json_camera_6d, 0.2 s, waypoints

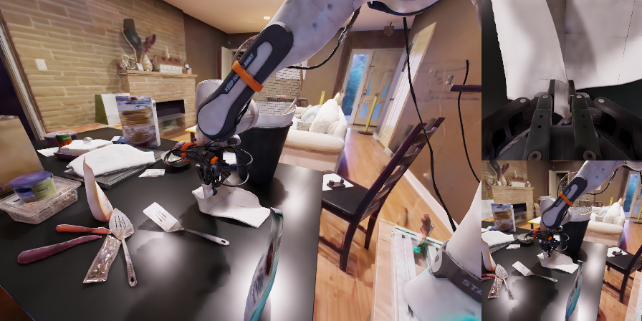R -98 103 631, -4 92 39, 86 23 -45, 18. Camera 431, 4 -91 -41
{"arm": {"position": [-0.098, 0.103, 0.631], "rotation": [0.501, -0.324, 0.803, 0.865, 0.229, -0.447], "gripper": 0.018}}

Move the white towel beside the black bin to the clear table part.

{"arm": {"position": [-0.105, 0.116, 0.646], "rotation": [0.506, -0.327, 0.798, 0.861, 0.243, -0.446], "gripper": 0.000}}
